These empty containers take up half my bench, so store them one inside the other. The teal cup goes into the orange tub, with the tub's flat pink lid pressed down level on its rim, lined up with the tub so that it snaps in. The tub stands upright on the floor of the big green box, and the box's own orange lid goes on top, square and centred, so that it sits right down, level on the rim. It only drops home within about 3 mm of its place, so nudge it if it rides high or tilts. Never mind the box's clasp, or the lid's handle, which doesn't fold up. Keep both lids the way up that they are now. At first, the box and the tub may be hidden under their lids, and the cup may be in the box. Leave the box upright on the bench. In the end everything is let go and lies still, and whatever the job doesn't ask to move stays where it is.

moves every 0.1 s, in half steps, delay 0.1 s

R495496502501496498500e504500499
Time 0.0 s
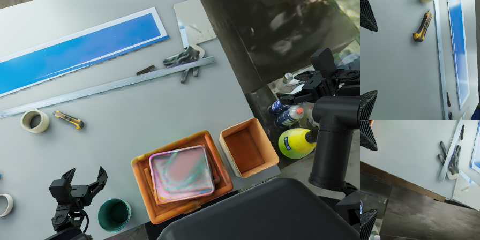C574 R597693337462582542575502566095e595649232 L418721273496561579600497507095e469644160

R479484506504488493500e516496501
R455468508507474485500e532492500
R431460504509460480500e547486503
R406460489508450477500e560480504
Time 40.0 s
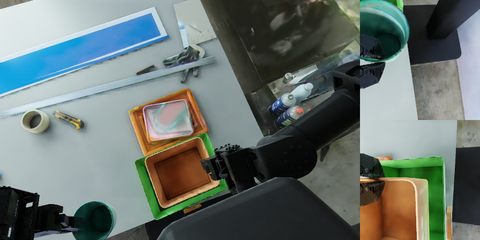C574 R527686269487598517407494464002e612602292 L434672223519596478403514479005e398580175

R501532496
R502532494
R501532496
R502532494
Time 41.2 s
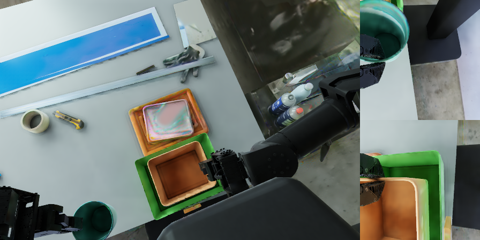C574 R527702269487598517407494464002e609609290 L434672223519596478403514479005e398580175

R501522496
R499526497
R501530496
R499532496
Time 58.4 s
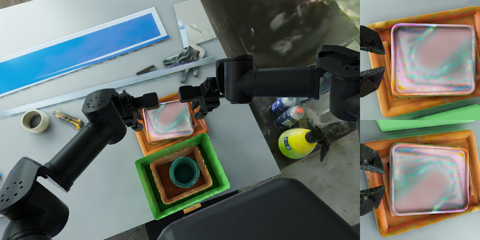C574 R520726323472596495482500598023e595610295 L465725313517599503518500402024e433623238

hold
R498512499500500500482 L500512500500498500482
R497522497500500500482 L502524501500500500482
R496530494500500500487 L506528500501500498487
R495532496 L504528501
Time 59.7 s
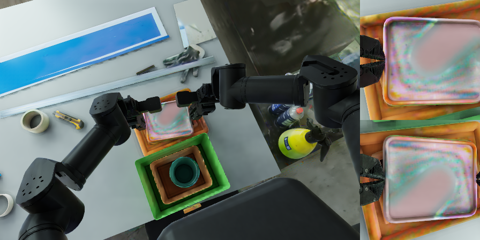C574 R517736323472596495482500598001e589615293 L466736313516599504519501402002e439627240

R489502494 L516498501
R492502493 L516498501
R492502493 L517498499
R492502493 L517498499
R492492493 L517488499
R492482493 L517478499
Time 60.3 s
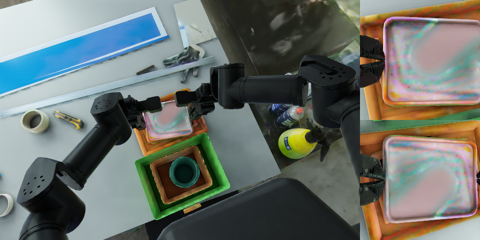C574 R517736323473596496482500598001e588615294 L466735313516599504520501402002e439626240

R491470495 L515470501
R485462501 L509466505
R485460501 L509464505
R485460501 L509464505
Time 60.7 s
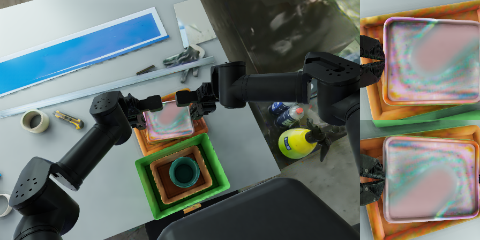C574 R518732322474596495482500598001e590613294 L467730313516599504519500402002e436625239

R483472501 L509476505
R483484501 L507488504
R484490499 L508494503
R484490499 L508494503
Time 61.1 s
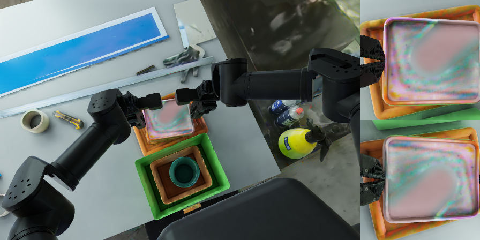C574 R518729322473596495482500598001e592611295 L467728313516599504519501402002e435624239

R484490499 L508494503
R486492497 L509496503
R488494498 L510496501
R488494498 L510496501
R488494498 L510496501
R488494498 L510496501
R488494498 L512496502
R488494498 L512496502
R489494496 L512496502
R491496497 L512496502
R491496497 L512496502
R490496499 L512496502
R490484499 L512484502
R490472499 L512472502
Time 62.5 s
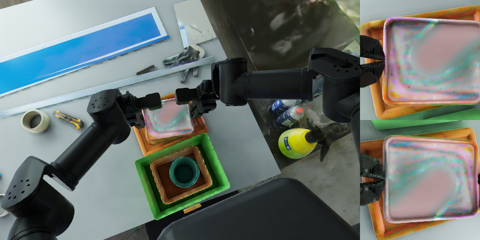C574 R518728322473596495482500598001e592611295 L467727313516599503519500402002e434624238

R488464498 L511466504
R488472498 L511474504
R488472498 L511474504
R488468498 L512470502
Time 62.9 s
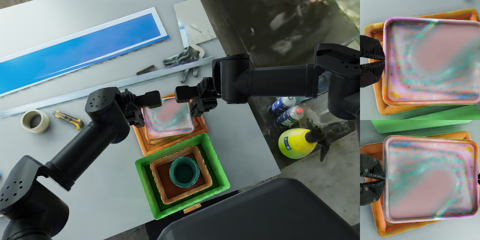C574 R518723322473596495482500598001e594608296 L467722313516599503519500402002e432622238

R487464500 L509464505
R489474501 L511474504
R490474499 L511474504
R491470497 L512470502
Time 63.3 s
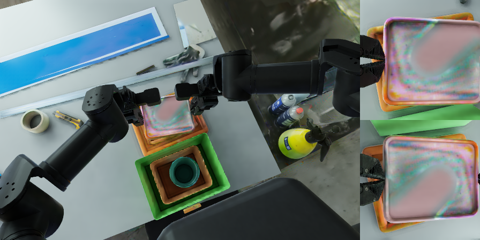C574 R518718322473596495482500598001e596606297 L467717313516599503519500402002e430621238

R488464498 L509466503
R488472498 L509474503
R488472498 L509474503
R489468496 L512470502
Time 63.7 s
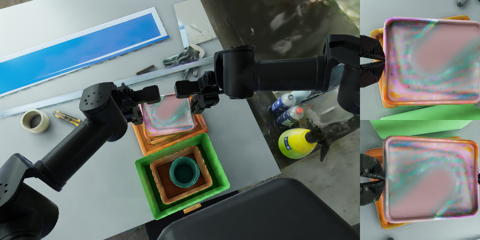C574 R518714322473596495482500598001e597603298 L467713313516599503519500402002e428619238

R490464499 L511466504
R488474498 L510474501
R488474498 L510474501
R489468496 L510470501
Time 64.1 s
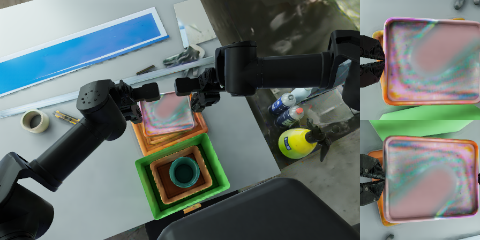C574 R518709322473596495483500598001e599601298 L467708313516599504519500402002e426617238

R489462501 L511464504
R487472500 L511474504
R489474496 L512474502
R490470492 L511470498
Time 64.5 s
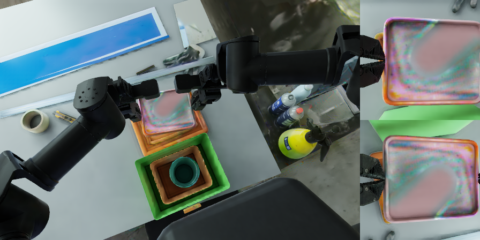C574 R518704322473596495483500598001e600598299 L467703313516599504520500402002e425616238

R489464496 L511466499
R488472498 L511474499
R489472494 L511474498
R491470489 L513472492
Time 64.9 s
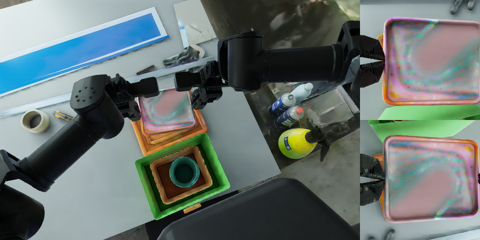C574 R518699321473596495483500598001e601596299 L467698312516599504520500402002e423614237

R491466489 L513468492
R490474492 L513476494
R491476490501496504500 L514478490
R491476482 L515476482501500498500
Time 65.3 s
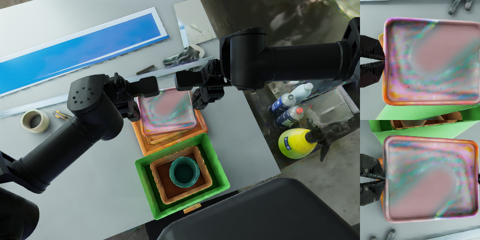C574 R518695320473596495482500598001e603594299 L467694310516599504520501402002e422613236

R494474479 L515474480
R493478485499496502500 L515480488
R491482484 L513486486501500498500
R493484478 L516486478
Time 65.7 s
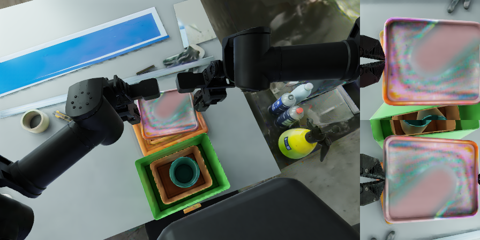C574 R519692317473596495481500598001e605593299 L468690307516599504521501402002e420612235

R494484473499496504500 L518486472
R493486478 L516488478
R493490478501496503500 L516492478501500498500
R494492475 L517494474
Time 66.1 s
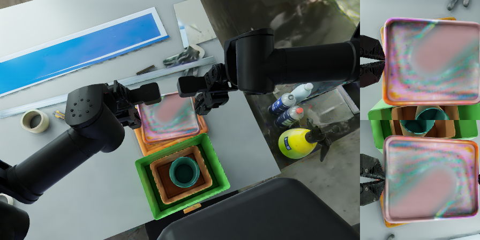C574 R520690313473596495480500598001e607593298 L469689302516599504523501403002e418612233

R496492469499496504500 L519496470
R494494475499496504500 L516496478
R494496475 L516498478501500498500
R493496472499496504500 L515498474
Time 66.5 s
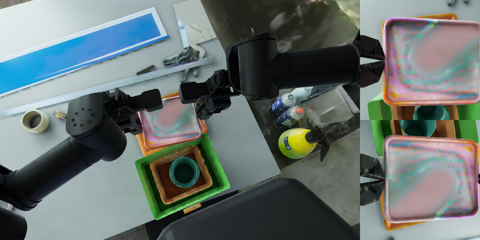C574 R521690309473596495479499598001e608593297 L471688297516599505524501403002e417613230

R494496468497494503500 L517498470
R494496475 L516498478501500498500
R494498473 L517498476
R496498469499496502500 L518496472
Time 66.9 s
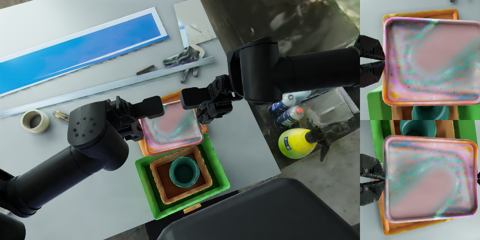C574 R522690304473596494477500597001e610593297 L472689292516599505526501403002e416614228

R496498469 L518498472501500498500
R494496475 L516498478
R494496475499496504500 L517498476
R493496472499494504500 L515498474
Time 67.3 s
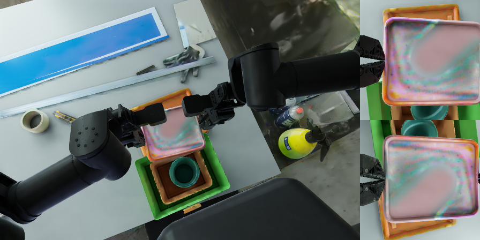C574 R523690300474596493476500597001e611593296 L473689287516599505527501404002e415615226

R494498468 L517500470501500498500
R494498473 L517498476
R494498473 L517498476
R493496472499496504500 L515498475
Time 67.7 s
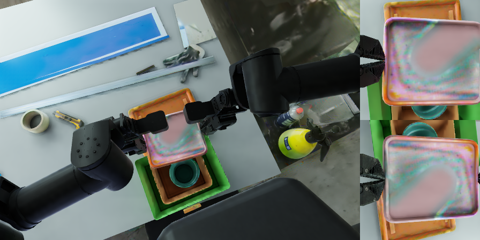C574 R524690296474596493474500597001e612594295 L474689282516599505528501404002e415616223

R494498468499494504500 L516498472501500498500
R494498475 L516498478
R495498471 L517498476
R496498469499496502500 L515498474501502498500
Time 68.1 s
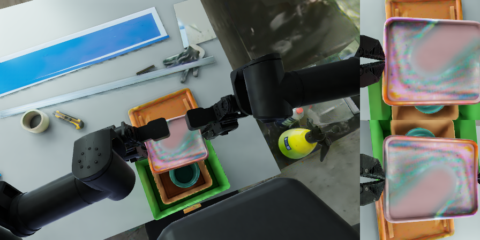C574 R525690291474596493473500596001e613595295 L476689277516599505529500404002e415617221

R494496468 L516498472
R492496474 L514498477501500498500
R492498474499496504500 L514498477e506516489
R493498470499494504500 L515498475
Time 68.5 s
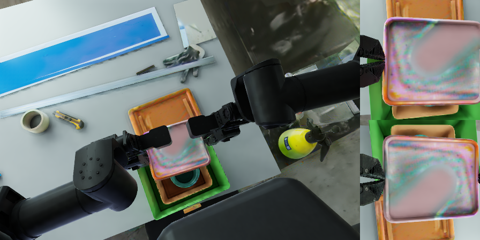C574 R526690287474596493471500596001e613596294 L476689272515599506531501405002e415618219

R496498467499496504500 L519500469501500498500
R494498473 L517498476
R494498473497496503500 L517498476
R493496470499496504500 L516498472500500500500
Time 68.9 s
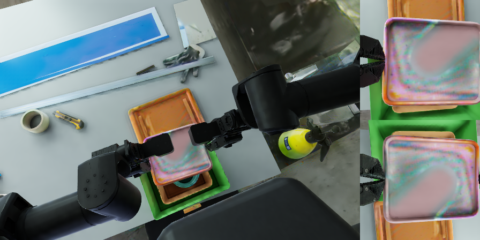C574 R527691283474596492470500595001e614596293 L478689268516599507532501405002e416622215

R495496466 L518502466e524544466
R496498469497496503500 L519508464
R493498472499496504500 L518508466497500497500
R493498470499496504500 L516500472
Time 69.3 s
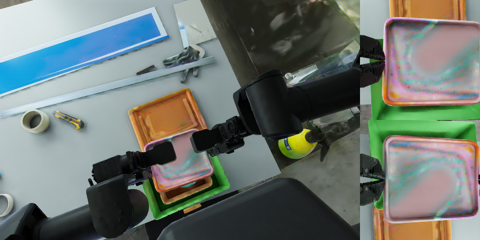C574 R528691278474596492469499595001e614597293 L479689262515599507533501406002e419628210

R495498466497496503500 L517500468499500497500
R494498475 L517500476
R494502475499496504500e494496504 L517506476499500497500
R493506472e494498504 L515510475
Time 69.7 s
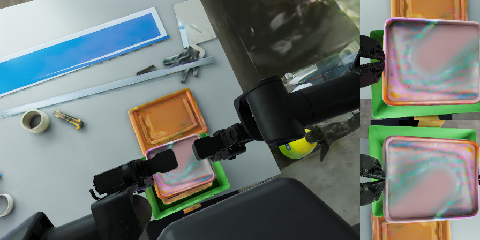C574 R529692274474596491467500594001e615598292 L481690257515599507534501406002e421631205

R493508472499496504500 L514514471499498497500
R491506478 L511508480
R489512482 L511514485
R488518485499496504500 L509518492
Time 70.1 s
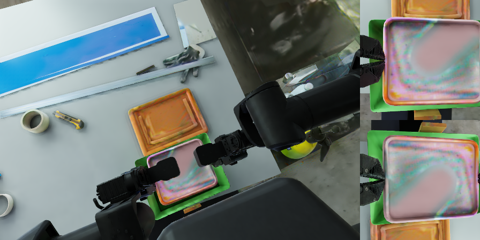C574 R530694271475596491466500594001e614599292 L482693253515599506535501406002e422633201

R486522485 L508520490501498498500
R486518485 L507518492
R486516487 L506518496e517516474
R486514491 L504516499e517516474
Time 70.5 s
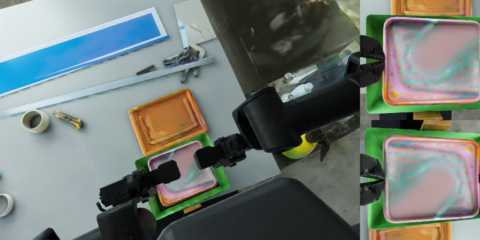C574 R530698270475596491465500594001e614600292 L482697252515599507536501407002e424635196

R485514493 L506516500
R488512492 L507514498
R488510492499496504500 L507512498
R488510492 L507510498
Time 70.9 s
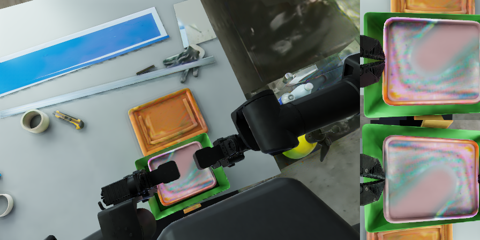C574 R530701270474596490464500593001e613601292 L482700252515599507536501407002e426637192

R487508494 L508508501e518512485
R487506494 L508508501e520514486
R486506491 L507510498
R486506491 L507508498
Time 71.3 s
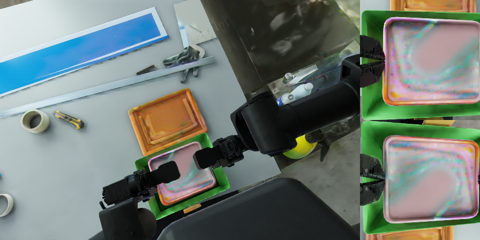C574 R530703270475596490464500593001e613602292 L482702252515599507536501407002e428638190

R487508494 L506506500
R487508494 L508508501
R487508494 L508508501498500499500e517512487
R488506492 L509508499e520512486
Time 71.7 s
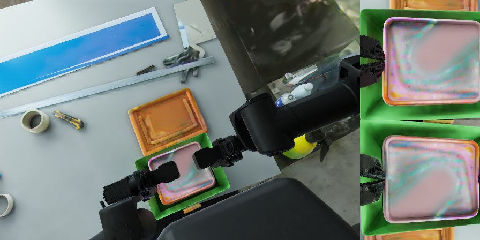C574 R530705271474596491464500593001e613602292 L481704253515599507536501407002e429638188

R488506492 L510510497
R486506491 L507510498
R488508492 L506508500
R488504492 L507504498
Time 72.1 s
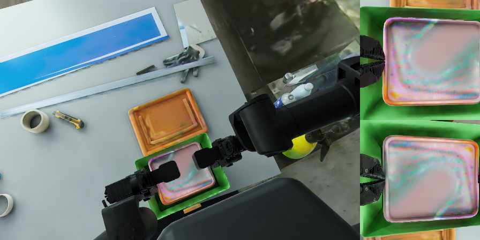C574 R530707271474596490464500593001e612603292 L482706253515599506537500407002e431640187

R488500492 L509500499
R488498492 L509500499
R488498492 L508500501
R488498492 L508500501
R488498492 L508498501
R488498492 L508498501
R488498492 L509498499
R488498492 L509498499
R488498492 L508498501
R488496492 L508498501
R488496492 L509498499
R488496492 L509498499
R488496492 L508498501
R488502492 L507504498503500497500
R486504491499496502500 L508508496
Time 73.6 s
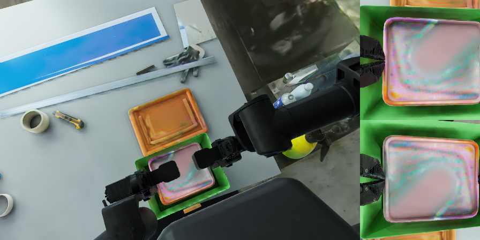C574 R530708271475596491464500593001e612604292 L481707253515599508537501407002e431640186

R485506489 L507508492
R485506489501498503500 L506506496
R487504489 L506506496
R487504487 L506508496e513506481
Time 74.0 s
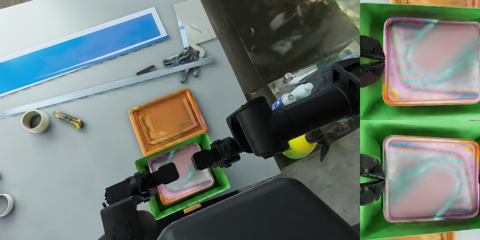C574 R529709270475597491464499593001e611605292 L481709252515598508538501407002e432640183

R486504491 L507508498e515506480
R488504492 L508506496
R488504492 L507504498
R488506492 L509506499
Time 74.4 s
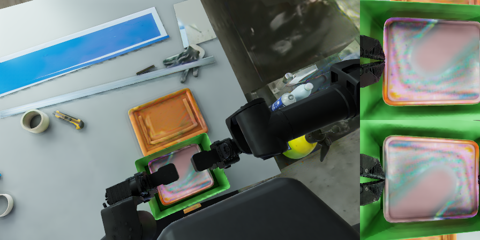C574 R529710270475596491463499593001e610605292 L481710252515599508537502407002e433640181

R488504492 L509506499
R488500492 L508502501
R492498493 L505500498
R496498494 L501500496
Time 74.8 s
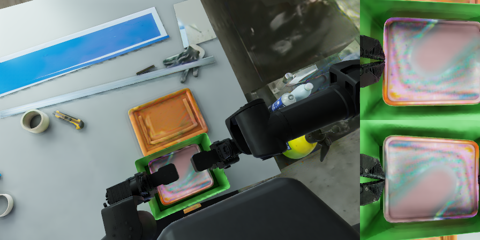C574 R529711270475596492463499593001e610605291 L481711252515598508538501407002e433640181

R497498497 L499498496
R501498498 L498498495
R504500499 L495500496e501498484
R506500500 L493500496e501498484
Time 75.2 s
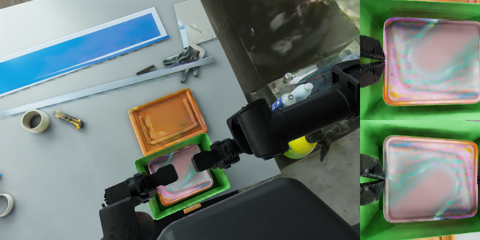C574 R529711270473596491463499593001e611605291 L481710251516598508537501407002e433640180

R506502502 L495502496
R506502502 L497502497
R506502502 L497502497
R506504502 L496502499
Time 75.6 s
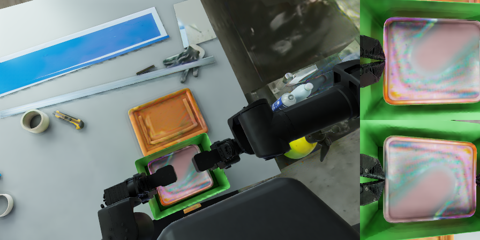C574 R529710270473596490463499593001e612605291 L481710251517598508537501407002e433640179

R508504503 L496502499
R506502502
R505502504
R503502503
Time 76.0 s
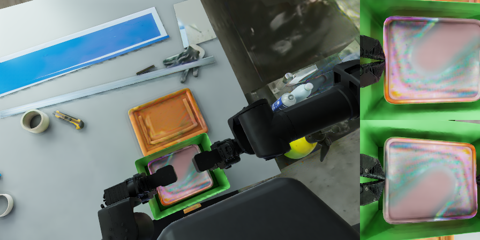C574 R529710270473596490463499593001e612605291 L481710251517598508537501407002e433640178

hold
hold
R502490501 L498488499
R502478501 L500476500
